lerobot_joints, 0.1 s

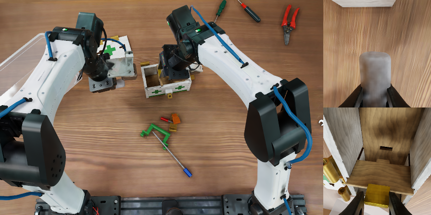R joints 27 123 100 -50 -21 107, 399 19 99, 8 45 -89, -97 -18 -17, 24. L joints -9 109 85 -63 10 73, 359 173 107, 4 -18 -98, -99 -16 -1, 20. Camera 62 27 786, 31 0 -95, -2 -100 0
{"right_j1.pos": 27.4, "right_j2.pos": 123.1, "right_j3.pos": 99.8, "right_j4.pos": -50.1, "right_j5.pos": -21.4, "right_j6.pos": 107.1, "right_grip.pos": 26, "left_j1.pos": -8.6, "left_j2.pos": 108.7, "left_j3.pos": 85.0, "left_j4.pos": -63.4, "left_j5.pos": 10.0, "left_j6.pos": 73.4, "left_grip.pos": 21}

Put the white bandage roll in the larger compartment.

{"right_j1.pos": 27.4, "right_j2.pos": 123.4, "right_j3.pos": 96.4, "right_j4.pos": -48.2, "right_j5.pos": -21.2, "right_j6.pos": 107.0, "right_grip.pos": 24, "left_j1.pos": -8.6, "left_j2.pos": 108.7, "left_j3.pos": 85.0, "left_j4.pos": -63.4, "left_j5.pos": 10.0, "left_j6.pos": 73.4, "left_grip.pos": 16}
